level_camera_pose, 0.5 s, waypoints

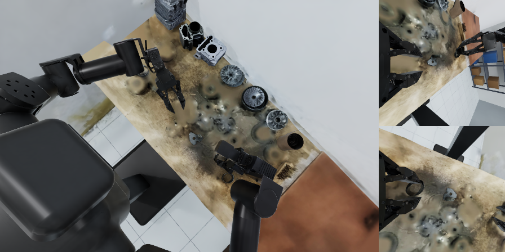R 152 791 11, -28 95 15, 51 1 86, 38. L -45 776 227, 35 66 -67, -91 5 -42, 39. Camera 912, 1 98 18, 100 -1 0
R538698253472595515551501586038 L489694307535566433409505458039

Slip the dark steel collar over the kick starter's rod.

R529696278469595500500500600016 L489694307535566433409505458040
